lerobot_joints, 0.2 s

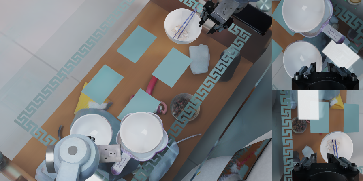R joints -86 -21 21 114 23 -19 -31, 374 -416 107, 25 0 -97, 97 0 25, 28. L joints 2 -45 50 -108 26 13 69, 418 81 55, 16 -19 -97, -62 74 -25, 30. Camera 164 211 1128, 23 -31 -92, -80 -60 0
{"right_j1.pos": -85.8, "right_j2.pos": -21.0, "right_j3.pos": 21.5, "right_j4.pos": 113.7, "right_j5.pos": 22.6, "right_j6.pos": -18.8, "right_j7.pos": -30.7, "right_grip.pos": 27, "left_j1.pos": 2.1, "left_j2.pos": -44.7, "left_j3.pos": 50.0, "left_j4.pos": -108.1, "left_j5.pos": 25.7, "left_j6.pos": 12.8, "left_j7.pos": 68.7, "left_grip.pos": 29}

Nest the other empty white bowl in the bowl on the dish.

{"right_j1.pos": -85.8, "right_j2.pos": -21.0, "right_j3.pos": 21.5, "right_j4.pos": 113.7, "right_j5.pos": 22.6, "right_j6.pos": -18.8, "right_j7.pos": -30.7, "right_grip.pos": 27, "left_j1.pos": 2.3, "left_j2.pos": -45.1, "left_j3.pos": 50.2, "left_j4.pos": -107.6, "left_j5.pos": 25.6, "left_j6.pos": 12.7, "left_j7.pos": 68.7, "left_grip.pos": 0}
